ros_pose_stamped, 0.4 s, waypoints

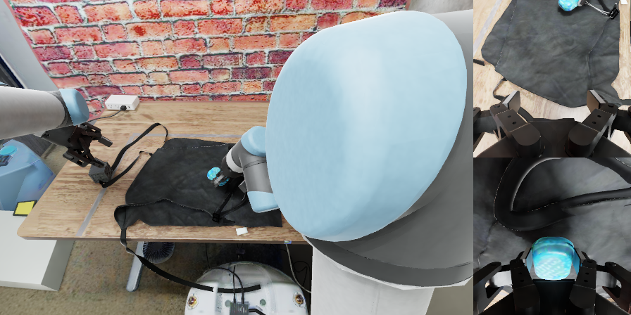R 496 90 51, 30 39 -87, -79 61 0, 50. L 492 439 165, 12 -56 -82, -98 -21 0, 85. Camera 28 20 654, 68 2 -73, 2 -100 -1
right_pose: {position: {x: 0.4960, y: 0.0899, z: 0.0506}, orientation: {x: -0.426, y: 0.868, z: 0.112, w: 0.228}}
right_gripper: {position: 0.0503}
left_pose: {position: {x: 0.4925, y: 0.4390, z: 0.1653}, orientation: {x: 0.742, y: -0.600, z: 0.232, w: 0.189}}
left_gripper: {position: 0.0849}

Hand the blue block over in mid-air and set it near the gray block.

right_pose: {position: {x: 0.4906, y: 0.1215, z: 0.1021}, orientation: {x: -0.635, y: 0.728, z: 0.170, w: 0.197}}
right_gripper: {position: 0.0102}
left_pose: {position: {x: 0.4762, y: 0.3151, z: 0.1781}, orientation: {x: 0.741, y: -0.600, z: 0.233, w: 0.190}}
left_gripper: {position: 0.0850}
